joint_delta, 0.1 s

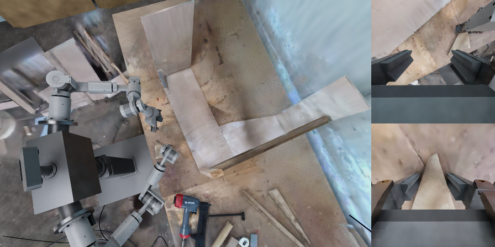R joints 150 -105 -102 -50 10 106 71, 421 -38 14, 1 -1 -100, -50 -87 1, 52. L joints 15 86 -46 -94 -65 123 -60, 428 156 255, 9 -4 -99, -49 -87 -1, 73. Camera 514 -156 1404, 7 22 -97, 95 -30 0

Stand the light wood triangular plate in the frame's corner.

R502500501496500507500460 L500505502503500497500501
